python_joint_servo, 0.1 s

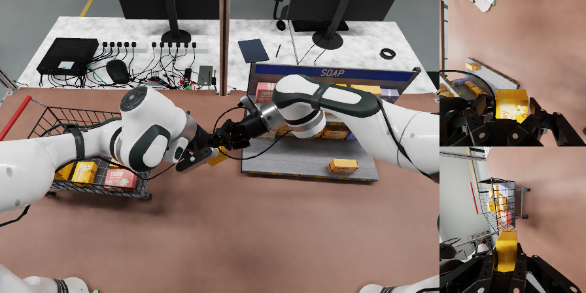R joints 29 15 8 -108 71 123 -12, 443 24 314, -23 83 -51, -5 -53 -85, 34. L joints -28 -3 -21 -124 -25 148 133, 401 24 325, 13 -48 -87, -23 84 -50, 89. Camera -6 10 1011, 54 1 -84, 2 -100 0
right.servo_j([0.508, 0.269, 0.132, -1.889, 1.246, 2.152, -0.216])
right.gripper.move(0.034)
left.servo_j([-0.493, -0.045, -0.374, -2.170, -0.440, 2.576, 2.314])
left.gripper.move(0.089)

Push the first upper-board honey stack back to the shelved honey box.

right.servo_j([0.489, 0.264, 0.120, -1.900, 1.208, 2.129, -0.245])
right.gripper.move(0.000)
left.servo_j([-0.485, -0.122, -0.351, -2.178, -0.454, 2.497, 2.316])
